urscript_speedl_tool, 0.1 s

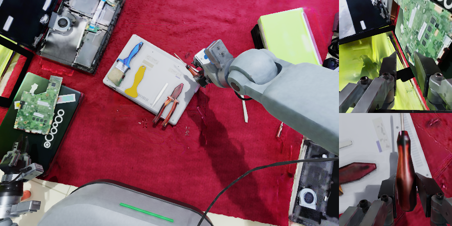R 101 661 214, -26 92 28, 73 0 68, 24. L -503 637 -16, -14 37 92, 5 93 -37, 21. Camera 758, 0 99 11, 100 0 0

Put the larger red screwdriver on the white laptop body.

speedl(in_tool([0.017, -0.030, 0.041, 0.02, 0.00, -0.03]), a=5) # right
rq_move(255) # right
speedl(in_tool([0.000, 0.000, 0.000, 0.00, 0.00, 0.00]), a=5) # left
rq_move(201) # left
